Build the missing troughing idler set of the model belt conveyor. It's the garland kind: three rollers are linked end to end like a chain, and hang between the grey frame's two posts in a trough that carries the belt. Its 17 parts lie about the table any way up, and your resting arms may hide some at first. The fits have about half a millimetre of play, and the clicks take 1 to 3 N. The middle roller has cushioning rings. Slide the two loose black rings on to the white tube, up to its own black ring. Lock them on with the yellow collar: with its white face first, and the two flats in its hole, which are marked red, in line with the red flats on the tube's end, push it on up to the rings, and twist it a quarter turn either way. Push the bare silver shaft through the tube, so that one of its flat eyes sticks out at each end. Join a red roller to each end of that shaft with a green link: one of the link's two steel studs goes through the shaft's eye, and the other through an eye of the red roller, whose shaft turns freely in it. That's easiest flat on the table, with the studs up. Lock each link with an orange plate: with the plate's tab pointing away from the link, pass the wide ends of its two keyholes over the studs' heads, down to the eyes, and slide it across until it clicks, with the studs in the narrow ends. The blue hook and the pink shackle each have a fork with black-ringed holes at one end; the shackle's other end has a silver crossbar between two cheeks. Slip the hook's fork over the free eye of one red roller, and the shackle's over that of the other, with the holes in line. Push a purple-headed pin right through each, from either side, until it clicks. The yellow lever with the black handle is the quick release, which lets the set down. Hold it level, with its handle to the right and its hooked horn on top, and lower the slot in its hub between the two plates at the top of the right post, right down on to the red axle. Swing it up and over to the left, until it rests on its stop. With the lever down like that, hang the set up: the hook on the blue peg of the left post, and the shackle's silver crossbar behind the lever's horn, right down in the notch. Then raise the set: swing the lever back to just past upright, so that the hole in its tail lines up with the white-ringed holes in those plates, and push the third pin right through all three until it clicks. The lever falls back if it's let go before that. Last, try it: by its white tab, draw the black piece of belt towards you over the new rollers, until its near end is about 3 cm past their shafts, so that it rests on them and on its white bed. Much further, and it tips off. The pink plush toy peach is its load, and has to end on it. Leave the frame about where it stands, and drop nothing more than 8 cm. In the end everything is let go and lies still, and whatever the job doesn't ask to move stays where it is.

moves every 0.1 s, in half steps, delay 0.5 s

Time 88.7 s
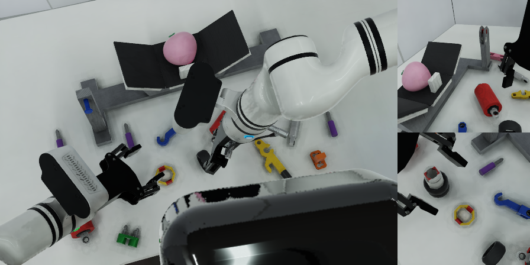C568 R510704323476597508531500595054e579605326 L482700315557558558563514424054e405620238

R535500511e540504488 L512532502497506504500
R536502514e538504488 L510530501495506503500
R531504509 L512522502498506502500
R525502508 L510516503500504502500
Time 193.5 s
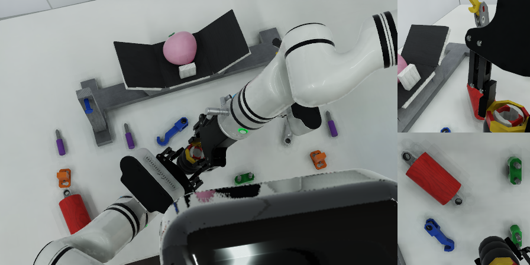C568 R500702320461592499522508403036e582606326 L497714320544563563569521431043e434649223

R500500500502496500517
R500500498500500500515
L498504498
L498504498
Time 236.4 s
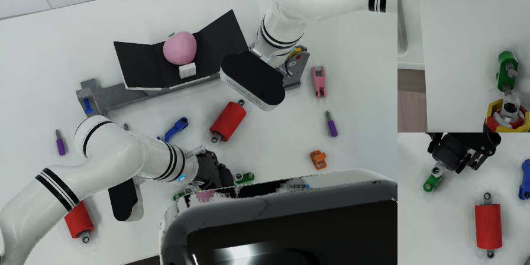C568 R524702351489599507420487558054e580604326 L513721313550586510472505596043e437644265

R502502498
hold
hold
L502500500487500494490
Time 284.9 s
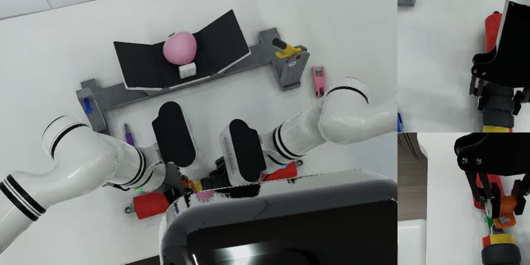C568 R509727312451587491481499598042e597634308 L495718309536593512532499405017e428641262

hold
hold
L498502500500504500490
L498502500498508498490
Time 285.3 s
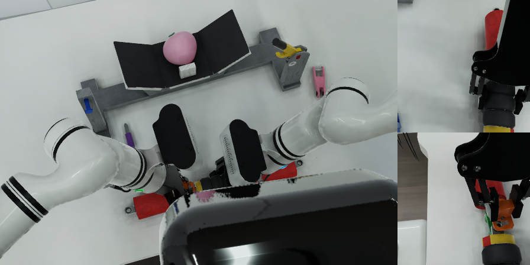C568 R509727312451587491481499598042e597634308 L495719309536593512532499405017e429641262

L498504502
L497508504
L500508500
L502510498
L500510500
L500508500
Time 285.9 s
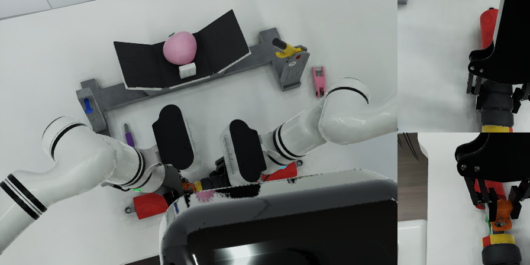C568 R509727312451587491481499598042e597634308 L495720309537592510529498404017e429641262

L500504500
hold
hold
hold
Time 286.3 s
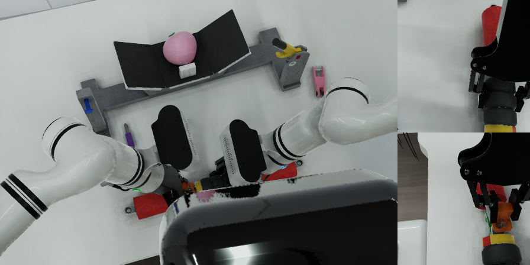C568 R509727312451587491481499598042e597634308 L495722310537592510529498404017e429641262

L503500494
L503500490
L503500492
L501500492
L504500488
L503500490
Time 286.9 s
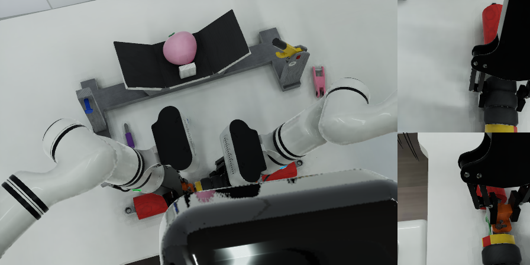C568 R509727312451587491481499598042e597634308 L495722309537592510529499404017e429641262

L503500490
L504500488
L503500490
L501500494
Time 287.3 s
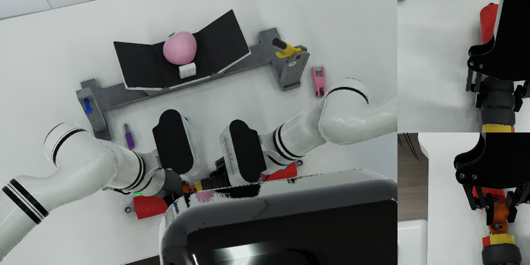C568 R509727312451587491481500598042e597634308 L495722308537592510529499404017e429642261

L501500494
L503500494
L503500494
L501500494
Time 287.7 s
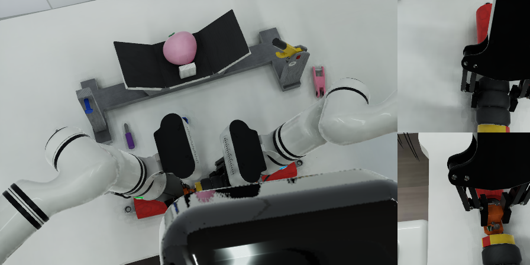C568 R509727312451587491481500598042e597634308 L496722307537592510529499404017e429642260

L501500494
L503500494
L503500494
L501500494
L501500494
L503500494
L503500494
L501500494
L501500494
L503500494
L503500494
L501500494
L501500494
L503500494
L503500494
L501500494
L501500494
L503500494
L503500494
L501500494
L500500498
L500500502
R502500500500500500514 L500500500500500500514
R502500500500500500514 L500498498500500500514
R500500500500500500512 L500498498500500500511
R497498495
R497498495
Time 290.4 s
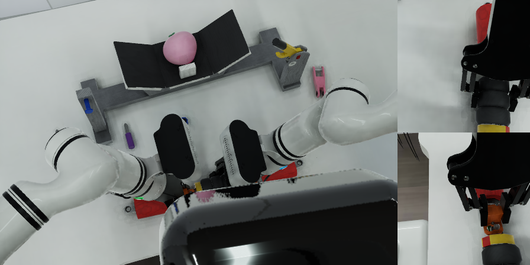C568 R509727312451587491481500598042e598634308 L496722307537592510529499404017e429642260

R497498493
R497498493
R497470493 L492472499
R497440493 L484444498500502502500
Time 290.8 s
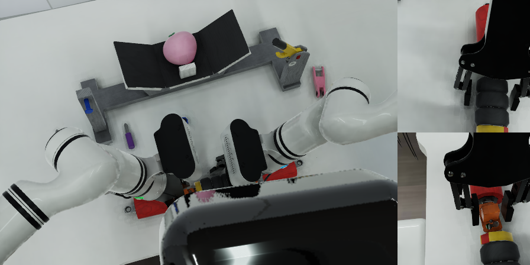C568 R510728313451587491481499598054e598633308 L496722307538592510529499404030e428642260

R477444492500494500500 L458464494500510502525
R462462486500490500500 L435496488500514502525
R451466478500488502500 L431510486500510502515
R449482474498488502478 L457520492e488500474
R449498474498490500478 L476528496500502500500e503510482
R455502475498490500487 L488528496
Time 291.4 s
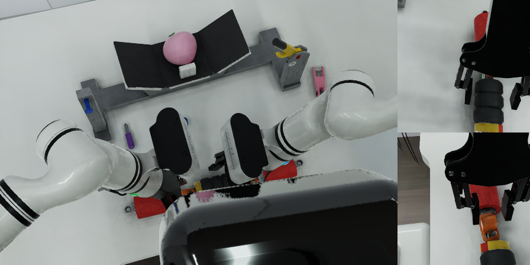C568 R509720312452587491480499598054e597631310 L493715306538592509524499403040e425639259

R465502479498492502500 L494522497
R480510483 L498520498
R490514486 L502518500
R496514489 L504516501
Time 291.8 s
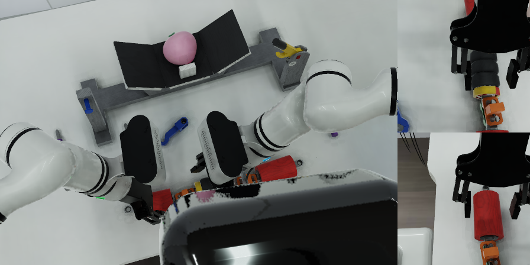C568 R499716310452587488474499597035e591630313 L482719304537593507519500402054e421637256

R497512491 L504514501
R497512491 L502512500
R495510491 L502510500
R498506490 L504508501
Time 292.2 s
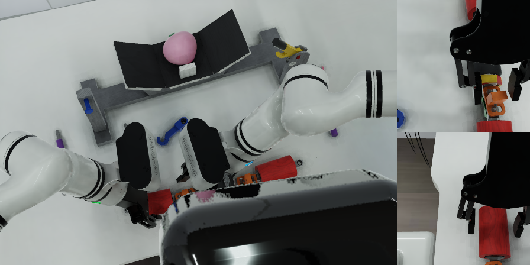C568 R494718308452587486471499596034e585632314 L481723304537593507519500402054e421639254

R498506490 L504508501
R499508492 L502510500
R497504491 L502506500
R498500490498498500467 L502502500500500500460
